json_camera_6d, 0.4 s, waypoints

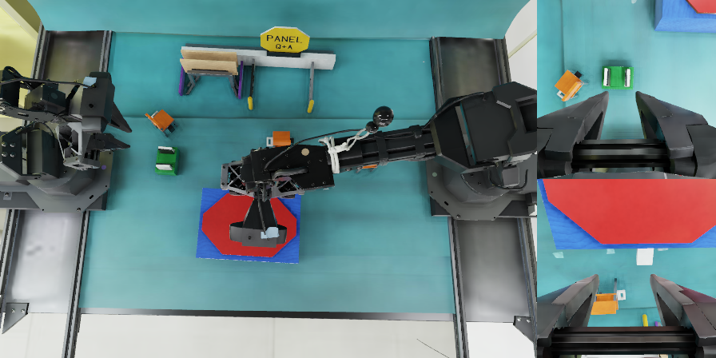R -10 11 739, -1 14 99, -100 -6 0, 49. L -265 -78 680, 49 20 85, -1 97 -23, 25. Camera 869, 0 -22 -97
{"right": {"position": [-0.010, 0.011, 0.739], "rotation": [-0.063, 0.987, -0.145, -0.998, -0.064, -0.003], "gripper": 0.049}, "left": {"position": [-0.265, -0.078, 0.680], "rotation": [0.873, -0.098, -0.478, -0.015, 0.974, -0.227], "gripper": 0.025}}

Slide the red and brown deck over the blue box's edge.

{"right": {"position": [-0.007, 0.007, 0.745], "rotation": [-0.068, 0.988, -0.142, -0.998, -0.067, 0.014], "gripper": 0.049}, "left": {"position": [-0.265, -0.078, 0.680], "rotation": [0.873, -0.098, -0.478, -0.015, 0.974, -0.227], "gripper": 0.025}}
